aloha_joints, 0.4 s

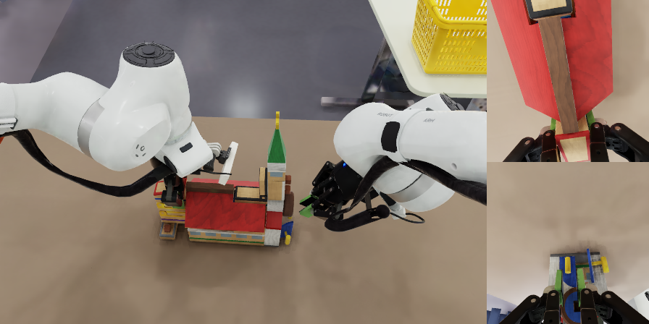R joints 6 0 15 -139 51 142 75, 460 -145 75, 2 53 -85, -100 5 0, 20. L joints -73 3 40 -124 -2 128 61, 458 116 104, 1 0 -100, -100 2 -1, 32. Camera 12 -32 778, 62 3 -78, 4 -100 0
[-1.271, 0.057, 0.706, -2.169, -0.036, 2.229, 1.066, 0.37, 0.099, -0.006, 0.268, -2.421, 0.890, 2.473, 1.308, 0.23]

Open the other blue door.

[-1.271, 0.057, 0.706, -2.169, -0.036, 2.229, 1.066, 0.00, 0.101, 0.006, 0.270, -2.414, 0.898, 2.482, 1.300, 0.24]
